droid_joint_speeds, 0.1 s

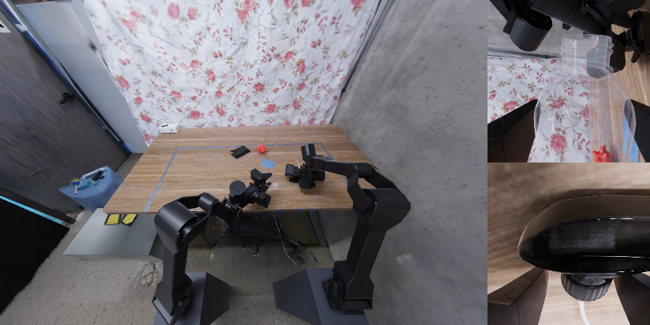R joints -1 118 76 -21 7 -168, 479 -285 19, 46 -14 -88, 27 96 -1, 45. L joints -35 118 43 74 17 85, 377 -79 127, 61 -80 0, -7 -5 -100, 55. Camera 8 37 621, 70 -1 -72, -3 -100 -2

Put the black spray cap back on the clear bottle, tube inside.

[0.00, -0.01, -0.01, 0.01, 0.00, 0.00, 0.47, 0.01, -0.03, 0.00, -0.08, 0.01, -1.30, 0.83]
